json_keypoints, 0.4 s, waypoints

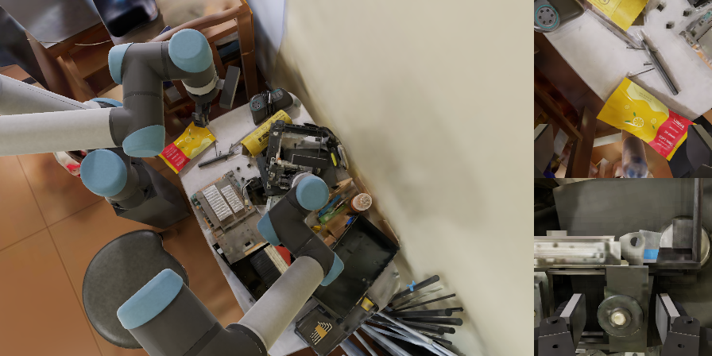R 475 47 73, 10 28 -96, 81 -58 -8, 46. L 330 293 298, -1 -1 -100, -64 -77 1, 85. Camera 281 -114 1318, 9 17 -98, 89 -46 0
{"right": {"points": [462.9, 14.2, 187.3, 447.8, 66.4, 75.3, 501.6, 28.2, 69.8]}, "left": {"points": [331.5, 293.4, 417.6, 296.6, 252.3, 298.2, 364.0, 332.8, 297.0]}}

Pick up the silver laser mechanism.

{"right": {"points": [463.2, 14.6, 186.1, 464.5, 55.2, 72.4, 485.7, 40.1, 70.3]}, "left": {"points": [331.4, 293.4, 417.4, 296.5, 252.4, 298.0, 363.9, 332.9, 296.8]}}
